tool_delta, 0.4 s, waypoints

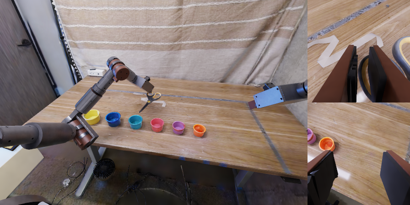R 374 311 422, -14 77 63, 98 0 21, 41. L -29 429 722, 48 73 48, 70 0 -71, 10. Base. Head 20 36. Camera 558, 0 58 81, 100 0 0

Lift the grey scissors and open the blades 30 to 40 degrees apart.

R500500500500500500499 L491526510490493513490
